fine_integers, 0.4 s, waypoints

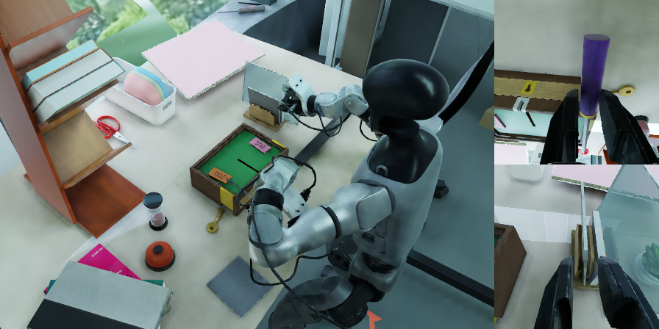R 376 -177 112, 89 -2 -46, 4 -99 14, 21. L 225 125 95, 28 -7 -96, 1 100 -7, 16. Camera -129 679 1012, 38 -52 -76, -81 -59 0
37625,-17713,11224,26018,1672,15764,2124,22483,12461,9480,73,28589,-983,1561

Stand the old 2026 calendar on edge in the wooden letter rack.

34625,-17680,12624,26345,1666,15166,2168,16357,19129,6480,-289,30267,-117,0
